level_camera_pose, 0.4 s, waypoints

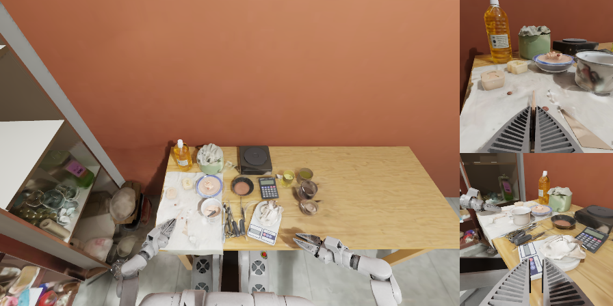R 325 1065 349, -71 47 52, 59 0 81, 19. L -323 1211 494, 38 36 85, 91 1 -41, 5. Camera 1241, 0 77 64, 100 0 0
R581766337429547552559500581019 L419803373538536585591501459005

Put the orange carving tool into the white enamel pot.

R581766337429547552559500581020 L428776375554550568576506435000
